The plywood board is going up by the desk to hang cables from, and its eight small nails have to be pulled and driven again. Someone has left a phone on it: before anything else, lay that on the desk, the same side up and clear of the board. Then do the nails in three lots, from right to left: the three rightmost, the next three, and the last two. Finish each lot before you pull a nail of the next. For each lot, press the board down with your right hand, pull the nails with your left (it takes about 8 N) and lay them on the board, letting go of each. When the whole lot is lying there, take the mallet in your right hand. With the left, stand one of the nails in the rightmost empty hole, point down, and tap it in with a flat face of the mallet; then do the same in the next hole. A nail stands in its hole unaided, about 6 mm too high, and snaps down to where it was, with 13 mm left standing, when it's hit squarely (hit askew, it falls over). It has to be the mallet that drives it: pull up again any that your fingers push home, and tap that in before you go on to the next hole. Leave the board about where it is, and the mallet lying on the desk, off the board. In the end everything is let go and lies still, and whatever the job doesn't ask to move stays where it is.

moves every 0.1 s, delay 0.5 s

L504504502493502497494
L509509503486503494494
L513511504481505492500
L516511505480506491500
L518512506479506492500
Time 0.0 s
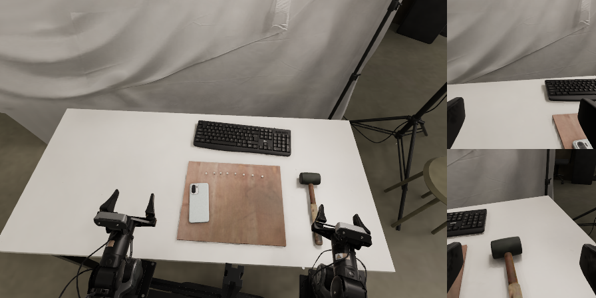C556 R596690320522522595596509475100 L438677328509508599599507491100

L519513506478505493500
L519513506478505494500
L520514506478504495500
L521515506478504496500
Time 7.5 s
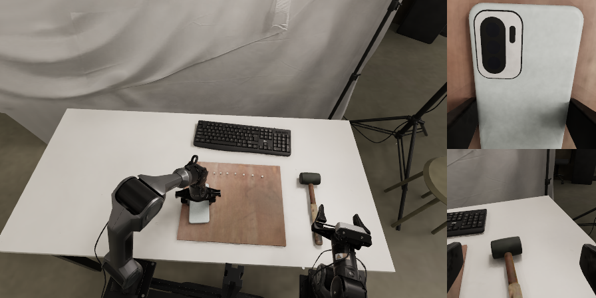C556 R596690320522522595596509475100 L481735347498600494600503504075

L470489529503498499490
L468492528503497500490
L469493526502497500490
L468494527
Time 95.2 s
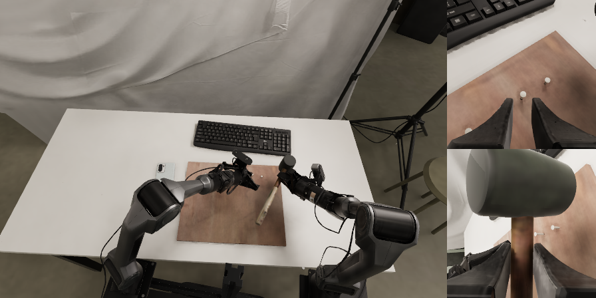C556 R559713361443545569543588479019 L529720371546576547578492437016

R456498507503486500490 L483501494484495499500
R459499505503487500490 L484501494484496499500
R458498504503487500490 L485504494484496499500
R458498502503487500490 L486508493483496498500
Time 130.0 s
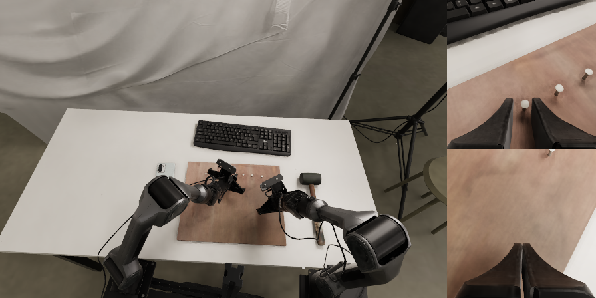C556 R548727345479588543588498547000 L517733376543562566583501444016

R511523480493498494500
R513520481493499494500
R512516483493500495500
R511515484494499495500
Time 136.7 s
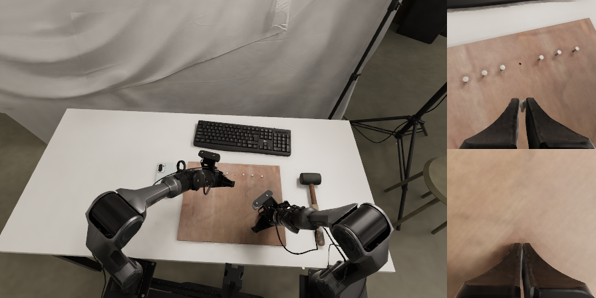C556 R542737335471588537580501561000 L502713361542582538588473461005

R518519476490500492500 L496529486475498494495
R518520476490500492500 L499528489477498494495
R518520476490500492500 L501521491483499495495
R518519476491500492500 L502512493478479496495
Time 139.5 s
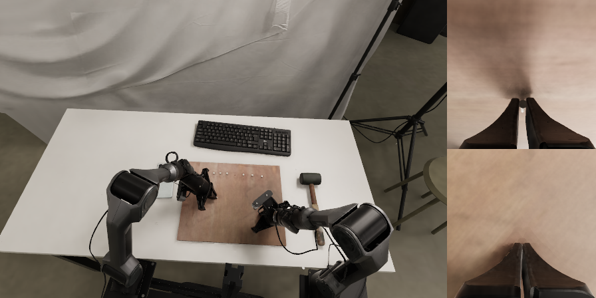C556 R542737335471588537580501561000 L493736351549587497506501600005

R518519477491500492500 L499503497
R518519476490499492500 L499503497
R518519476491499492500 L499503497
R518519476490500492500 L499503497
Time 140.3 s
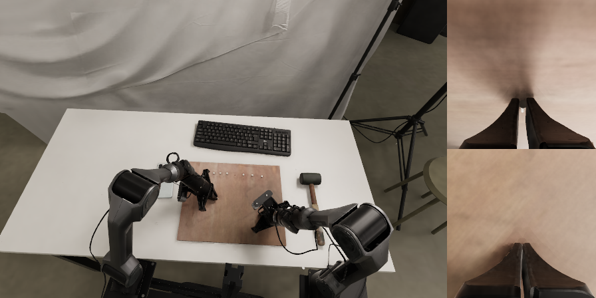C556 R542737335471588537580501561000 L493737351549587496506501600005

R518520477491499492500 L499502500
R518520476491499492500 L499502500
R517519476491499492500 L498502500
R517519476491499492500 L498498500
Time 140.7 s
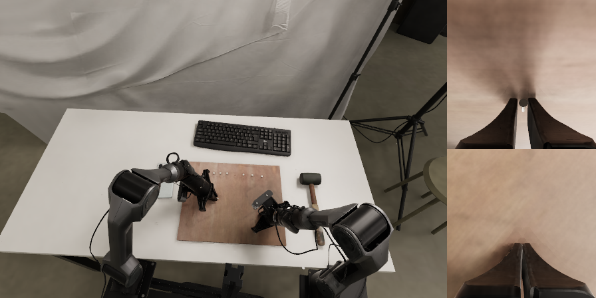C556 R542737335471588537580501560000 L493737350550587495506502600016

R518519476491499492500 L499494500
R518519476491499492500 L499486500
R518520476491499492500 L498478501
R518520476491499492500 L499479502512521500500
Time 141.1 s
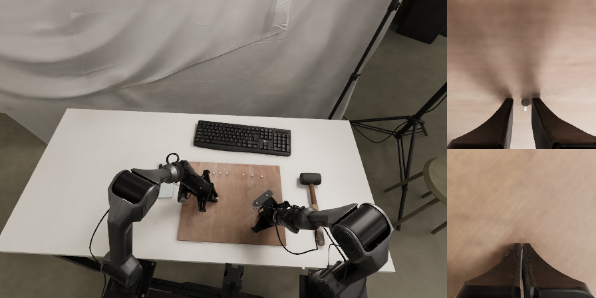C556 R542737335471588537580501560000 L494737350550586495506502600016

R518519477491500492500 L501481502524542499500
R518519476491500492500 L502485504533558498500
R518520476490500492500 L503485506536563497500
R517520476490500492500 L503486506537565497500
R518519476490500492500 L502486505537565497500
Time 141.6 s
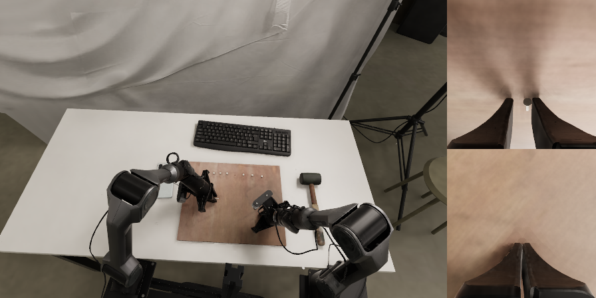C556 R542737335471588537579501561000 L493735349548588494516498599016

R518519477490500492500 L502486505537565497500
R518520476490500492500 L502486505537565497500
R518519476490500492500 L502483506532546501500
R518519476491499492500 L502480508527527505500
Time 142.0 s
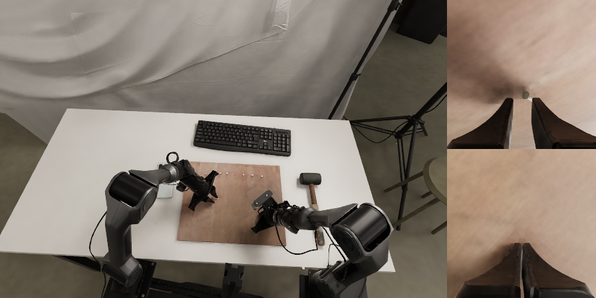C556 R542737335471588537579500561000 L494734350547588492567470568016

R518520477491500492500 L503479511524512507500
R518520476491499492500 L502480515524506508500
R518519476491499492500 L503481518524504506500
R517519476490499492500 L504481521525503505500
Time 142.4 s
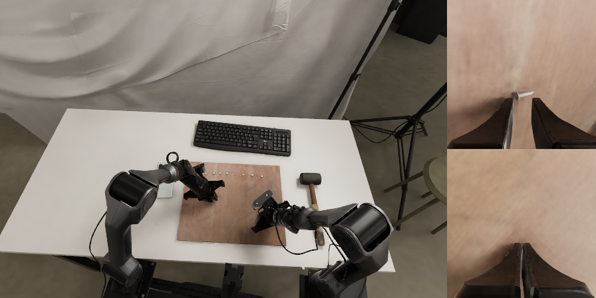C556 R542737335471588537580501560000 L496732350545589494589455492016

R518520476490499492500 L506481525525502504500
R518519476490500492500 L507481527526502503500
R518519477490500492500 L509481531526502501500
R518519477491500492500 L510482533526503500500
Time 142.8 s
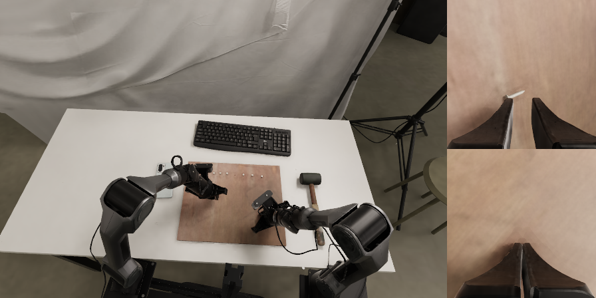C556 R542737335471588537579501561000 L497729352538592509590465475016

R518520476491500492500 L511484535526503500500
R518520476491499492500 L511488534525503501500
R518519476491499492500 L511492533525504502500
R518519477491500492500 L511494533525504502500
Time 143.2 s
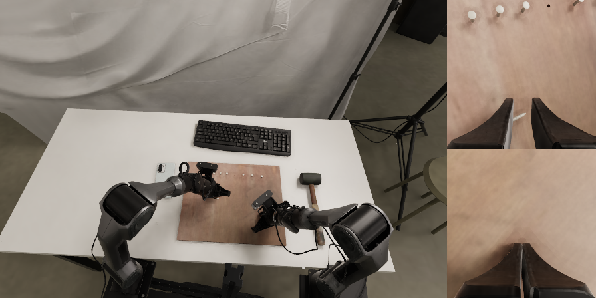C556 R542737335471588537580501561000 L500727358534588533590479463016

R518520476491500492500 L510497531525504499500
R518520476491499492500 L510498528524506497500
R518519476490499492500 L508495520518505496500
R517519476490499492500 L508496514511503496500
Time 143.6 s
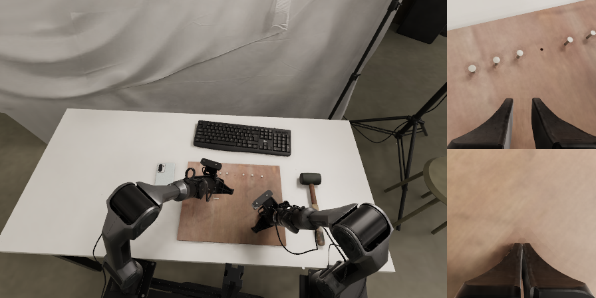C556 R542737335471588537580501561000 L504726366535579550589489455016

R517519476490500492500 L506497511506501497500
R518520476490500492500 L505499510503500497500
R518520477491500492500 L507496511503500497500
R518519477491499492500 L510492512504500496500
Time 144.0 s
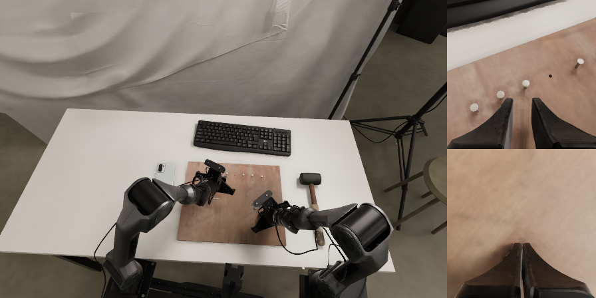C556 R542737335471588537579501561000 L506730372538566565586501449016

R518519476491499492500 L511489514504500496500
R518519476491499492500 L510492513503500497500
R518519476491499492500 L508495511503500497500
R518520476490500492500 L507495509502500497500
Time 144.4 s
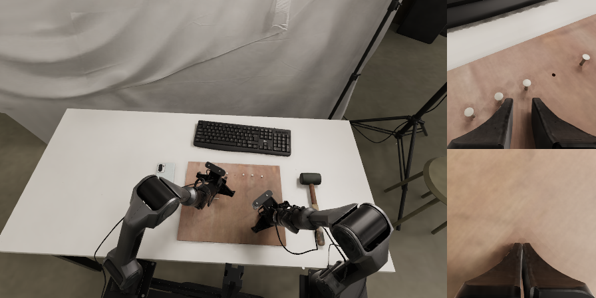C556 R542737335471588537580501560000 L506734373538565566586502448016

R518520476490500492500 L505495507
R518519476491500492500 L504495505
R518519477491499492500 L504495505
R518520476491499492500 L503495505
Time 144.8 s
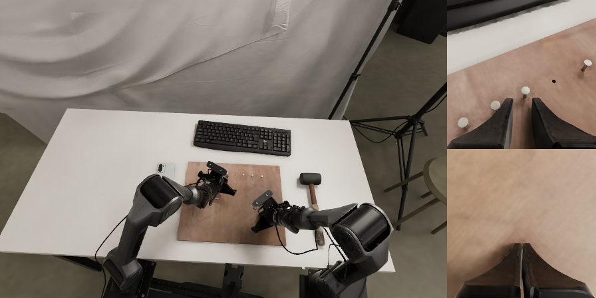C556 R542737335471588537580501560000 L508734375539563567586502448016

R518519476491499492500 L503495505
R518519476491499492500 L503495504
R518520476491499492500 L503496502
R518519476491499492500 L502496502
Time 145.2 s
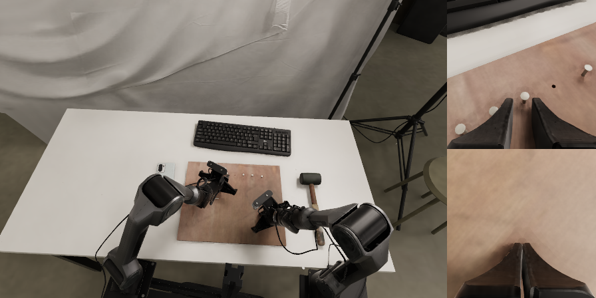C556 R542737335471588537580501560000 L508734375540562567586501449016

R518519476491499492500 L501496502
R518520476490500492500 L501496502
R518520476490500492500 L500497501
R518519476491500492500 L500497501
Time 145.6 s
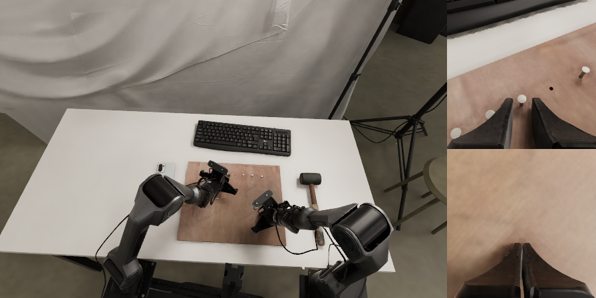C556 R542737335471588537580501561000 L509734376541562567585501448016

R518519477491500492500 L500497501
R518520476490500492500 L500497501
R518520476490500492500 L500497501
R518519476490500492500 L500498501
R518519477491500492500 L500498501
R518519476491499492500 L500498501
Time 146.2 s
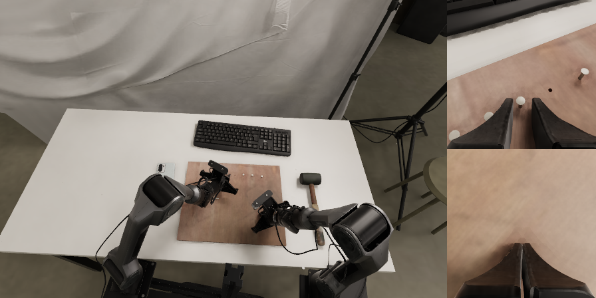C556 R542737335471588537579501561000 L509734376541562567585500448016

R518519476491499492500 L500498501
R518519476491499492500
R518520476491499492500
R518520476490499492500
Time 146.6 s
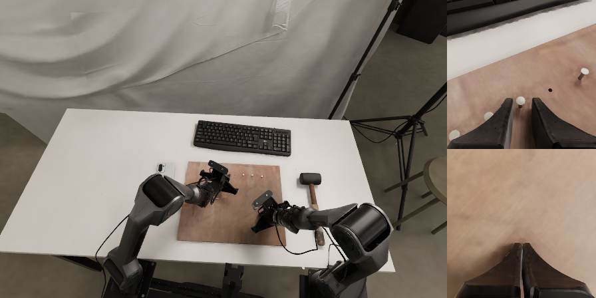C556 R542737335471588537580501560000 L509734376541562567585500448016

R518519476490499492500
R518519476490500492500 L500499500501500500484
R518519476491500492500 L500500500501500500484
R518520477491500492500 L500500500501500500495
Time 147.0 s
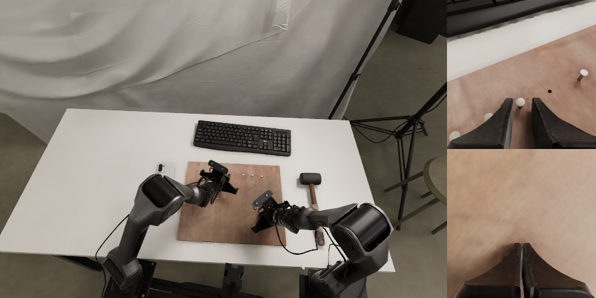C556 R542737335471588537580501561000 L510733376541562567585500448016

R518520476491500492500 L501500499501500500495
R518519477491500492500 L501500499500500500495
R518519477491500492500 L503493502502500499495
R518519476491499492500 L503486505505500498495
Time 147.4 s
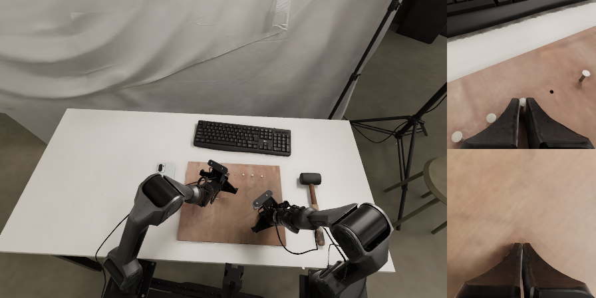C556 R542737335471588536579501561000 L509733376541562567586500448005

R518519476490499492500 L505477507507500496495
R517520476490499492500 L507468510509500494495
R518519476490500492500 L509457513512500492495
R518519477491500492500 L511446515515500490495
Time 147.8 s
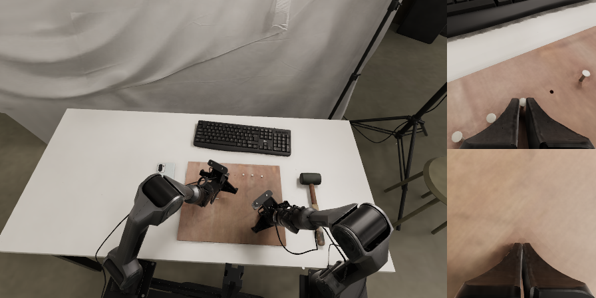C556 R542737335471588537579501561000 L509733376541562567586500448005

R518519477491500492500 L514438517518500488495
R518520476491500492500 L515434520519500487495
R518520476491500492500 L508463511511500493495
R518519477491500492500 L503488503503500498495
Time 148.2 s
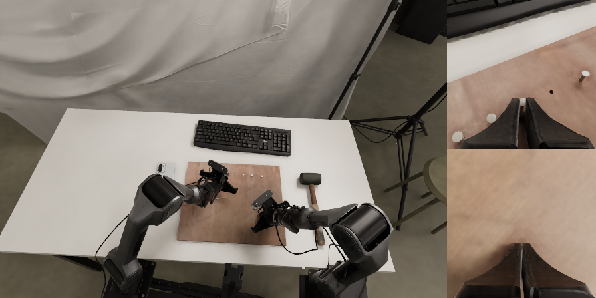C556 R542737335471588536579501561000 L509733376540562567586500448005

R518519476490500492500 L502499500
R518520476490500492500
R518519476490500492500
R518519476490500492500
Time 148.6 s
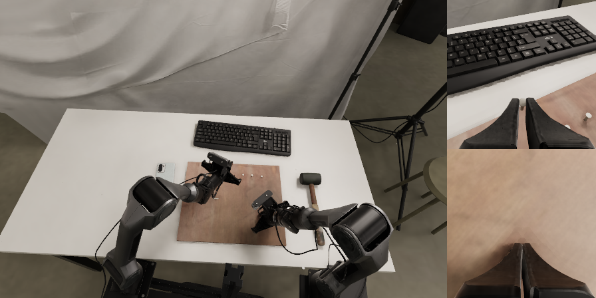C556 R542737335471588537579501561000 L513714381547543577586499448005

R518520476490500492500
R518520477490500492500
R518519477490500492500
R518519477491500492500
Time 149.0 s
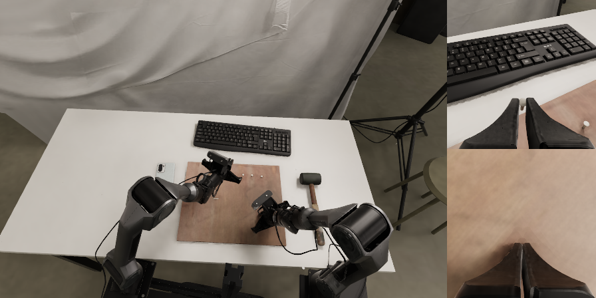C556 R542737335471588537579500561000 L513714381547542577586499448005

R518519476491499492500
R518519476491499492500
R518520476490499492500
R518520476490499492500
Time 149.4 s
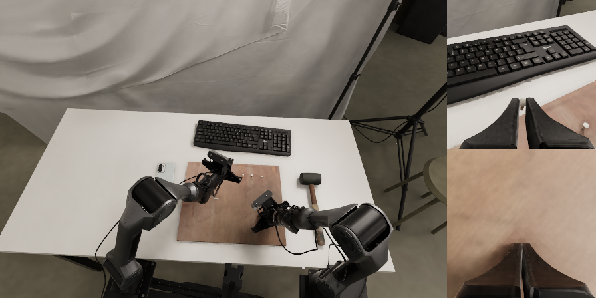C556 R542737335471588537579501561000 L513714381547542577586498448005

R518519476490500492500 L497497496492497499495
R518519477491500492500 L494494492485494497495
R518520477491500492500 L490493487480492496495
R518520477491500492500 L487495484477491495495
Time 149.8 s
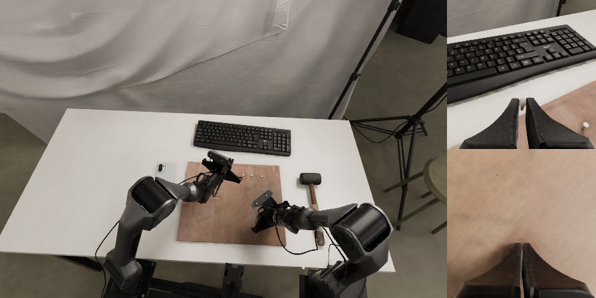C556 R542737335471588537579501561000 L513714381547543577586498448005

R518519476491500492500 L486499481476492494495
R518519476491499492500 L484501480475492494495
R518519476491499492500 L482503480475491494495
R518519476490500492500 L482505480475491494495
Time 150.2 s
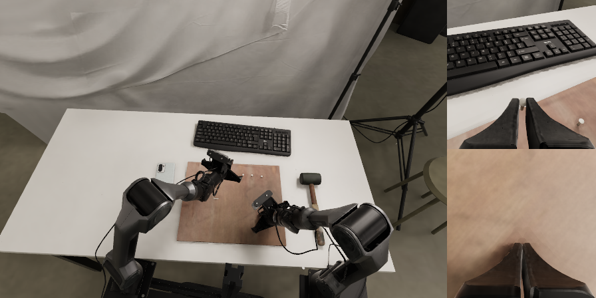C556 R542737335471588536579501561000 L512712379545551573588492453005

R518520476490500492500 L483507480476491495495
R518519477490500492500 L483508480476491496495
R518519477491500492500 L483510481476491496495
R518520476491500492500 L484512482476492496495
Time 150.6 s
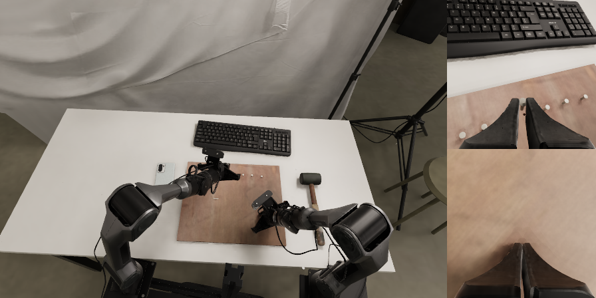C556 R542737335471588537579501561000 L507711373542568561590476465005

R518519476491499492500 L486514483476492495495
R518519476491499492500 L488514484476492495495
R518520476490500492500 L490517486476493495495
R518520476490500492500 L491522487475493495495
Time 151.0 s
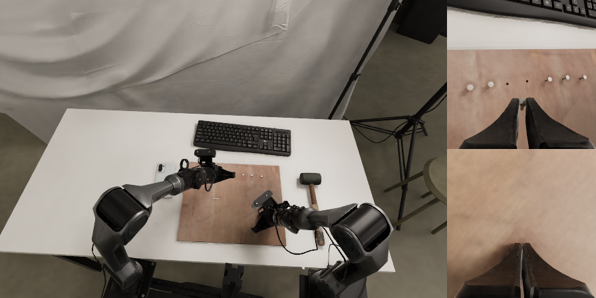C556 R542737335471588537579501561000 L502714368540580544592465482005

R518519476490500492500 L492525488474493494495
R518519477491500492500 L493525489474493494495
R518520476490500492500 L496525491474494493495
R518520476490499492500 L497525493475494493495
